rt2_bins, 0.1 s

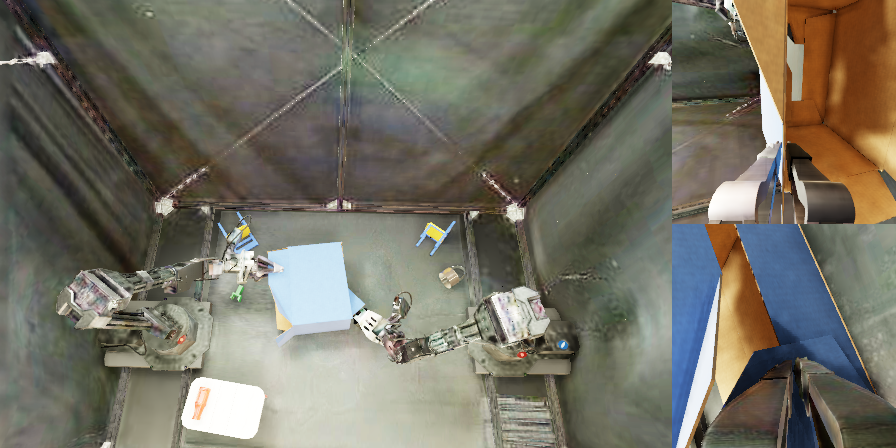R 67 -38 70, 64 55 -54, -24 -52 -82, 0. L 156 172 154, 15 -94 -29, -4 29 -96, 2. Camera -234 23 1239, 44 -1 -90, 2 -100 1

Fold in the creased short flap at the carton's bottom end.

0 126 117 132 128 126 129 255 127 128 128 128 128 127 255
